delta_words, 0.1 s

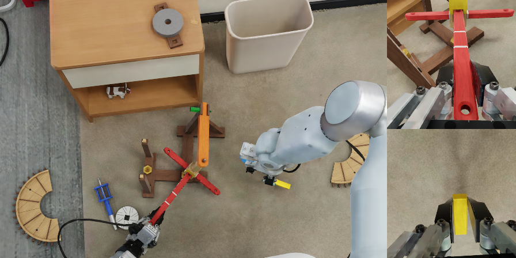R 251 1365 314, 16 99 -5, 34 -1 94, 17. L -98 1325 210, 45 46 76, 76 24 -60, 18. Camera 1443, 0 94 34, 100 0 0

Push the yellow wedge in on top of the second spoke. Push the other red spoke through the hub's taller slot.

R right 0 close 17 L right 4 away 5 tipnear 1 close 18
